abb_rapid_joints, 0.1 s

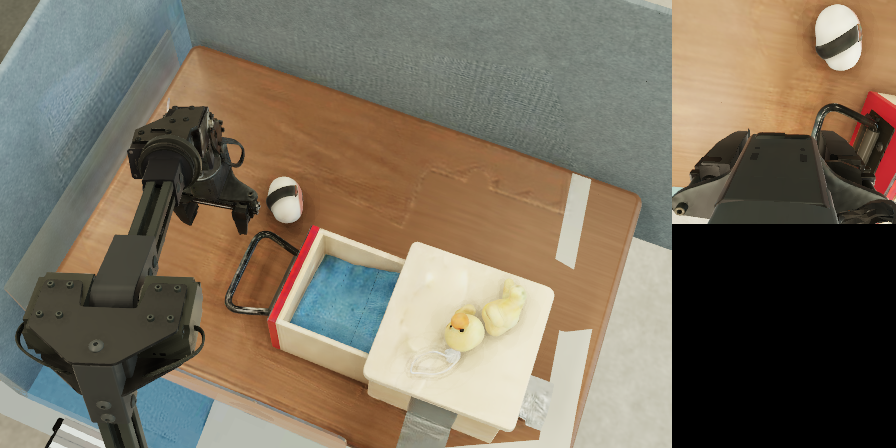R joints 24 20 10 -3 64 12, 305 133 86, -9 -6 -99, 24 -97 4, 50. Camera 7 -155 871, 40 20 -90, 45 -89 0
MoveAbsJ [24.2,19.8,10.3,-3.4,63.7,12.2], vmax, fine, tool0;
g_MoveTo 50.4;

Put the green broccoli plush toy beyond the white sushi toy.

MoveAbsJ [28.8,15.9,17.0,-2.5,59.2,22.7], vmax, fine, tool0;
g_MoveTo 51.2;
